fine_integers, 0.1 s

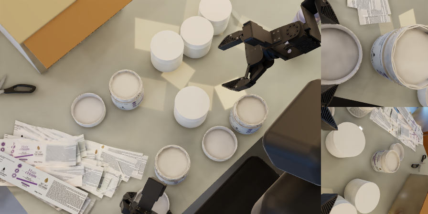R 360 -160 169, 46 54 -70, 76 -65 0, 108. L 224 207 4, 14 -40 -90, -94 -34 0, 99. Camera 119 271 1214, 24 -22 -95, -68 -74 0
36016,-16029,16905,-23879,-11077,-9946,10763,22417,20662,363,23233,-16315,5185,9906

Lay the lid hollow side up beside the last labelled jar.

35867,-16002,16853,-23892,-11108,-9909,10795,22531,20728,362,23233,-16302,5176,6372
